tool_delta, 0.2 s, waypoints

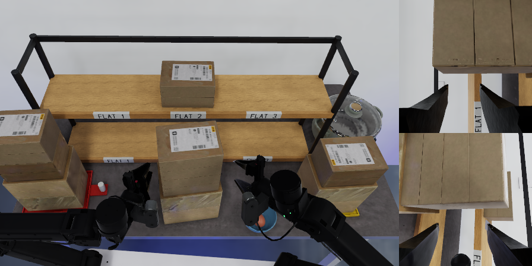R 123 737 437, -58 37 73, -6 -91 41, 59. L -120 728 432, 34 8 94, 1 100 -9, 38. Camera 1084, 2 79 61, 100 -2 0

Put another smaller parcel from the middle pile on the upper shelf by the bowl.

R499504505500500500501 L501500503500500500501
